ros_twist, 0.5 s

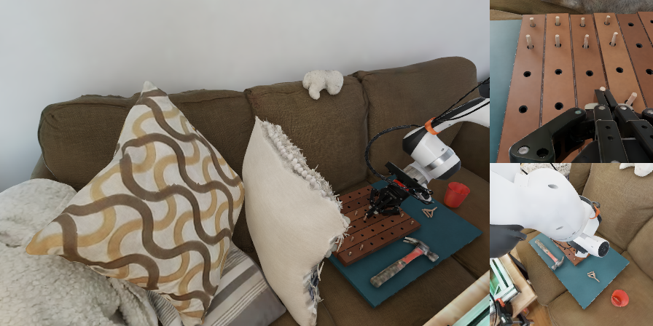R 473 -27 101, 1 81 -59, 100 -1 1, 4. Camera 1 733 880, 70 -37 -60, -43 -90 5

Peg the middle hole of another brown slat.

twist: {linear: {x: -0.001, y: -0.002, z: -0.001}, angular: {x: 0.00, y: 0.00, z: 0.00}}
gripper: {position: 0.000}
